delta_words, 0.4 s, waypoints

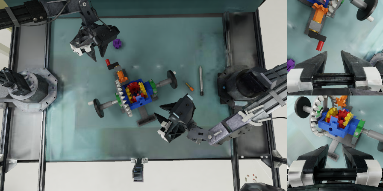R 72 620 44, -63 66 40, 63 14 76, 31. L -166 634 257, 6 87 -48, -68 -31 -66, 30. Camera 797, 2 99 16, 100 -2 0

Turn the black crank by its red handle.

R left 15 down 118 near 19 tipaway 11 cw 3 tipleft 1 open 1 L right 16 down 26 away 33 tipnear 16 cw 12 tipright 17 open 1
